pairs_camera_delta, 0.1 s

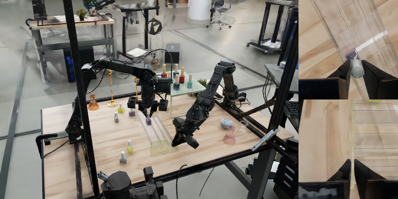R 115 205 1158, -67 73 17, -28 -46 84, 4. L -3 77 1209, 3 77 64, 99 8 -15, 15. Camera 789, 0 -88 -48

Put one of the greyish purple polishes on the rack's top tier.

R: position x=+0 y=+0 z=+0 rotation rx=+0.0 ry=+0.1 rz=-0.1 grip=-4 | L: position x=+0 y=+19 z=+10 rotation rx=-0.4 ry=-0.4 rz=-0.3 grip=-15
